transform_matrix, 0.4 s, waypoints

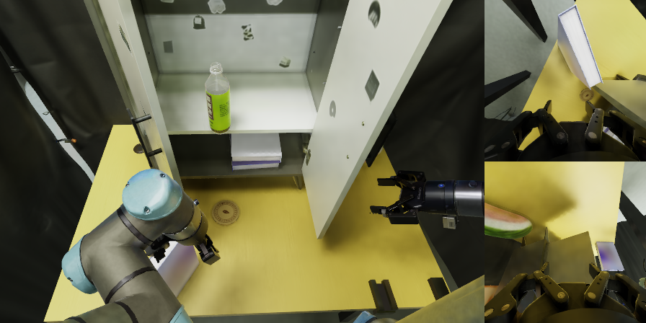R 469 -344 301, 40 72 -57, -87 49 0, 88. L 372 84 276, 20 -17 -97, 86 50 9, 75. Camera 85 9 932, 62 -2 -78, -3 -100 1
right matrix: -0.278 -0.872 0.403 0.469 -0.496 0.490 0.717 -0.344 -0.822 0.000 -0.569 0.301; gripper: 0.088
left matrix: -0.472 0.859 0.198 0.372 0.848 0.504 -0.165 0.084 -0.242 0.090 -0.966 0.276; gripper: 0.075

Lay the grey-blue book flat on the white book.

right matrix: -0.278 -0.872 0.403 0.469 -0.496 0.490 0.717 -0.344 -0.823 0.000 -0.569 0.301
left matrix: -0.841 0.540 0.009 0.348 0.540 0.842 -0.006 0.188 -0.011 0.000 -1.000 0.293
